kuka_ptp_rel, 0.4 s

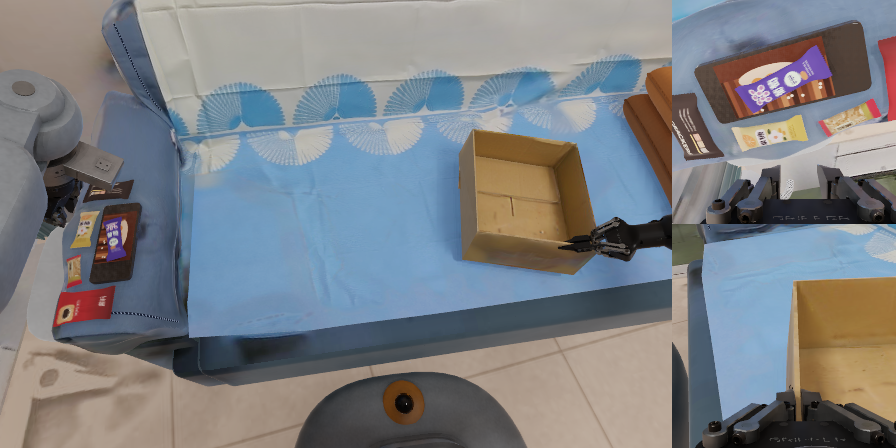R joints -11 11 -42 69 58 12 -78, 441 -376 117, 19 83 -52, 96 -26 -6, 5. L joints 120 32 -85 -70 10 -8 87, 546 597 276, 12 45 -88, -97 26 0, 30. Camera 156 161 843, 48 -6 -87, -13 -99 0

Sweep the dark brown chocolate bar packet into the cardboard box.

R: PTP_REL {A1 3.62, A2 2.23, A3 0.76, A4 16.92, A5 -6.88, A6 -13.47, A7 10.28}
R: GRIP(0.0)
L: GRIP(30.1)
